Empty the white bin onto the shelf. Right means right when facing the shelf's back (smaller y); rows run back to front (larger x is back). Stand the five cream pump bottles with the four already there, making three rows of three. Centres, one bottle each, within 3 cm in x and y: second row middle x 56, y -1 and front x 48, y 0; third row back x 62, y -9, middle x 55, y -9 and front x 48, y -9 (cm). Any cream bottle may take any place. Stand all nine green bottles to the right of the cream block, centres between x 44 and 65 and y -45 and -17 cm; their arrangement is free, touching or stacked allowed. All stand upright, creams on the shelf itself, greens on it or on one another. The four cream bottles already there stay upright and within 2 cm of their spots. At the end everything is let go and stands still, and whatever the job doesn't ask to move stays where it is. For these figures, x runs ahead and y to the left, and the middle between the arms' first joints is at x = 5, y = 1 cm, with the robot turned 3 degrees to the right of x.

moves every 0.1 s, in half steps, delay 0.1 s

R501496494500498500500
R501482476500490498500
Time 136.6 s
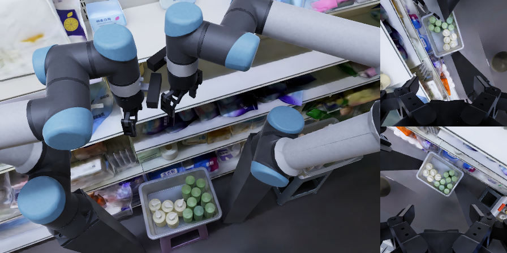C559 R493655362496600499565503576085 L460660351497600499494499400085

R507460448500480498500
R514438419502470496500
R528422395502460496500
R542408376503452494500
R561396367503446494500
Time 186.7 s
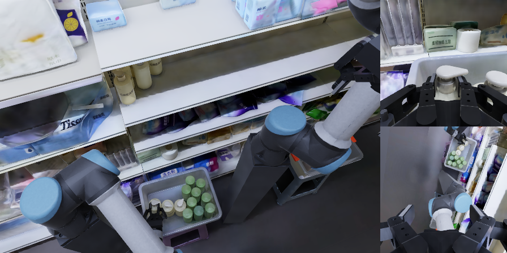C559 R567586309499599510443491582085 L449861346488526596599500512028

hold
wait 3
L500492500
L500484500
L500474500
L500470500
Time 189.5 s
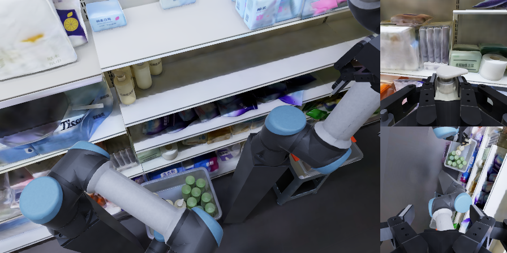C559 R567586309499599510443491582085 L449832345451526583586500551028

L498472500500484500490
L500462500500478500490
L498464500500478502490
L498472500502484502490
L498474500502484502490
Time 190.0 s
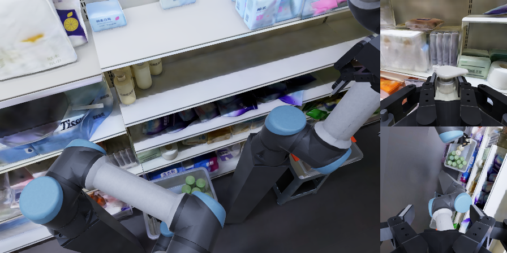C559 R567586309499599510443491582085 L449826346440526576578500562028

L500470498500482500490
L500464498500478500490
L500464498500478500490
L500474500500486500490
L502486498500492500490
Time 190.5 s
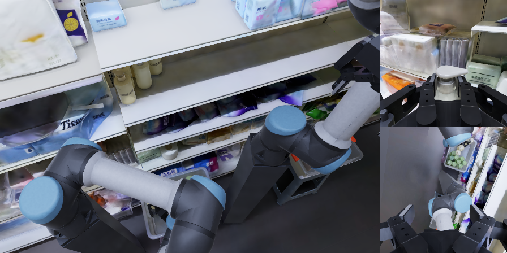C559 R567586309499599510443491582085 L449820346430526566569500573028

L500494498
hold
hold
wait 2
L510490501498502500490
L539470509498504500490
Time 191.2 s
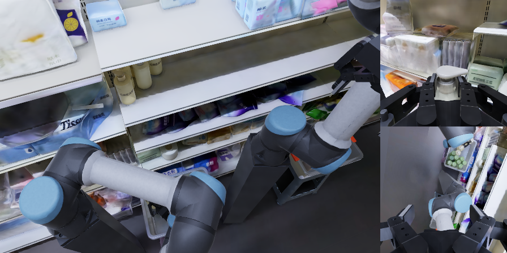C559 R567586309499599510443491582085 L449819345429526566568500573028

L580438520494508497490
L618400535494512497490
L645362553492516497490
L658324573492520497490
L657290595493522495490
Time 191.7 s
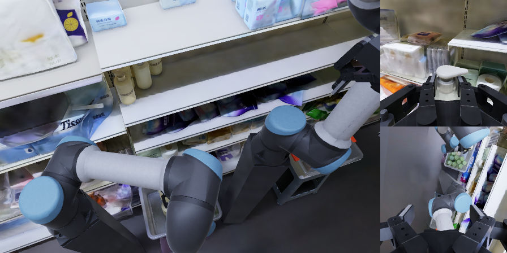C559 R567586309499599510443491582085 L475795354437530571575502566028

L643260613497522496490
L617240628500522498490
L566328585500514500490
L547324587502514500490
L532302599504514501490
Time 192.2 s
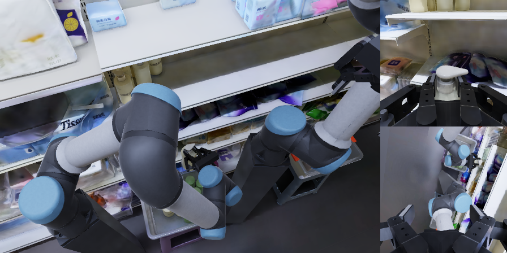C559 R567586309499599510443491582085 L498749376448532579584502555028

L526236628508518501490
L502262613508516501490
L484300593508512503490
L479348570506510503490
L483406542504506501490
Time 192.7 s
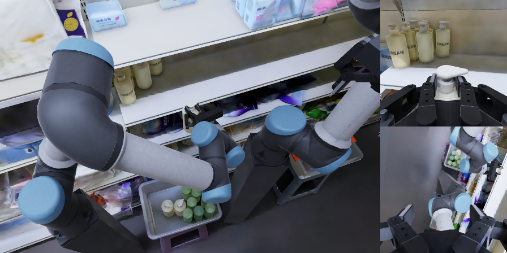C559 R567586309499599510443491582085 L498698401457527586589501545028

L494458517
L499488504
hold
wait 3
L495500526500496500490
L473504589498488500490
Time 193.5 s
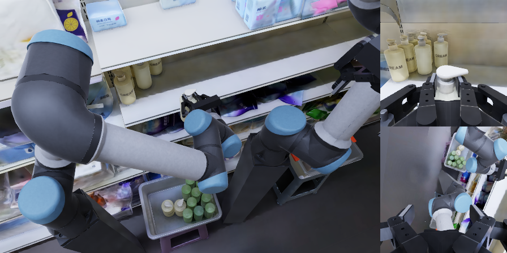C559 R567586309499599510443491582085 L497693403458526587590500544028

L436510671496476499490
L390510730496468499490
L354506745498464500490
L342500712500468500490
L379498644500478502490
